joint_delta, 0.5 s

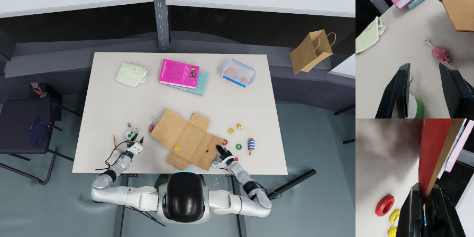R joints 10 -73 21 -16 -50 -5 -7, 259 -200 48, 77 42 -47, 28 43 86, 2. L joints -26 95 -72 -8 -43 -35 20, 297 231 89, 89 -34 -31, -46 -74 -50, 29. Camera 57 32 1079, 33 -1 -94, 2 -100 1

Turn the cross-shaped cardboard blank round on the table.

R602656556269318812698498 L488526503337294611588501
